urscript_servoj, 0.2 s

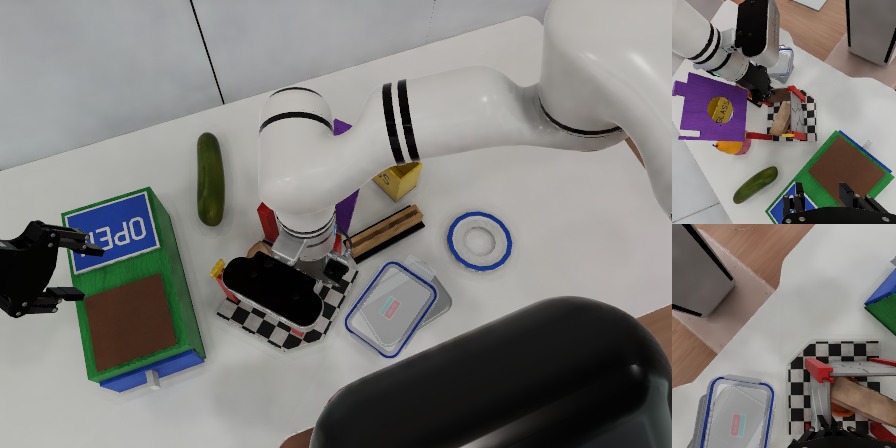R joints 91 104 -150 -59 -92 -74 119, 316 2 114, 1 -1 -100, 75 66 0, 4. L joints -36 -69 87 80 90 99 -62, 359 239 266, 11 -44 -89, -60 68 -41, 46. Camera 99 56 767, 38 -15 -91, -36 -93 0
servoj([1.5837, 1.8200, -2.6163, -1.0367, -1.6100, -1.2829, 2.0767]) # right
rq_move(239) # right
servoj([-0.6249, -1.2100, 1.5125, 1.3932, 1.5670, 1.7308, -1.0811]) # left
rq_move(71) # left

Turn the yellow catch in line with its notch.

servoj([1.5684, 1.8497, -2.6299, -1.0102, -1.6234, -1.2601, 2.0671]) # right
rq_move(255) # right
